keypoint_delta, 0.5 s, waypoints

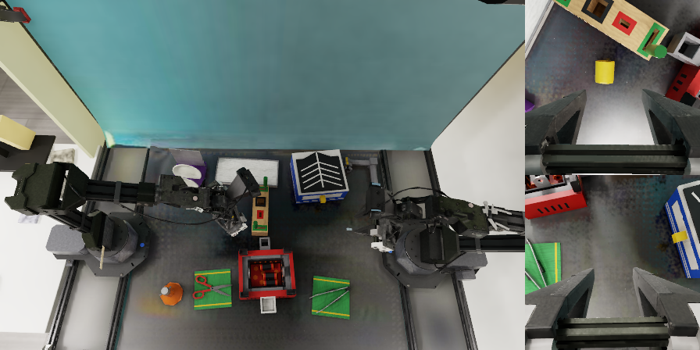R 261 819 258, -57 82 8, 15 1 99, 35. L -74 877 311, 29 94 19, 51 2 -86, 53. Camera 1034, 1 90 44, 100 -1 0

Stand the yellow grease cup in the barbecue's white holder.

R500500500499500496501500504 L477609517499499485505501499
